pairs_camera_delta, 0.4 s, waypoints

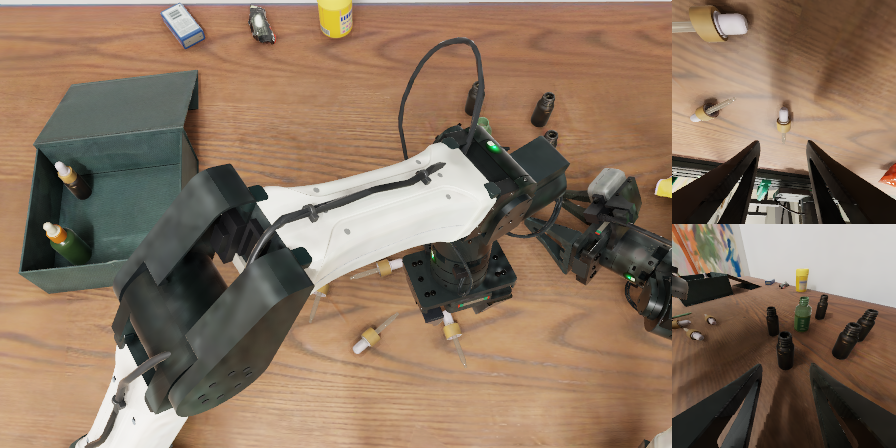R 269 -18 739, -68 -48 55, 70 -65 30, 51. L 135 97 668, 11 59 80, 96 -27 7, 48. Camera 711, -5 -44 -90

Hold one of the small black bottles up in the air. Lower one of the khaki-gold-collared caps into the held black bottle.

R: position x=+0 y=+0 z=+0 rotation rx=+0.0 ry=+0.1 rz=+0.0 grip=+1 | L: position x=-2 y=+1 z=+4 rotation rx=+0.0 ry=-1.7 rz=-0.3 grip=+1
